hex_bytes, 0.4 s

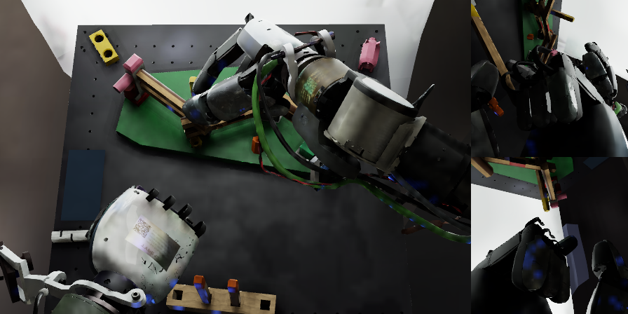R -61 623 325, -99 14 10, -15 -43 -89, 22, tips 41 94 65, 43 47 71, 23 74 2, 36 73 -13, 47 71 -29. L -119 676 160, 15 98 12, 40 -17 90, 9, tips 35 -89 74, 32 -51 76, 25 -73 17, 41 -70 5, 56 -67 -8. Camera 854, -3 93 37, 100 3 0

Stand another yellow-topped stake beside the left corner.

7DB85C84C7F674B894B2A80080080080080080080080080080080080080080080090D8997997B7B499C8FFF800800800800800800800800800800800800800800800
